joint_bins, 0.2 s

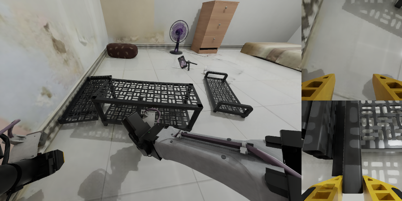R joints 45 95 58 -21 33 42, 338 -9 110, 70 -7 -72, -11 -99 0, 22. L joints 37 48 43 -54 8 13, 187 332 164, 50 21 -84, 37 -93 -1, 46. Camera 59 -2 547, 76 -5 -65, -4 -100 3

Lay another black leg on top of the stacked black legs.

128 128 128 129 128 128 0 128 128 128 128 128 128 126
